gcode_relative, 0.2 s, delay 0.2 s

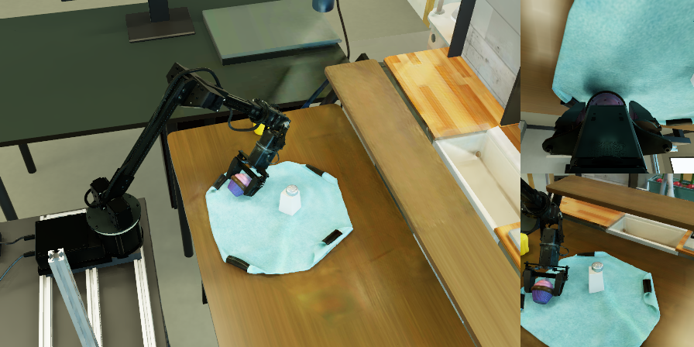R 264 117 29, -59 -26 -76, 40 -92 0, 56. Camera 76 -806 1030, 17 68 -72, 97 -24 0

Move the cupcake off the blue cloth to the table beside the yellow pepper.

G91 G1 X0.4 Y0.1 Z9.2 A-0.1 B0.2 C0.2 S38.6
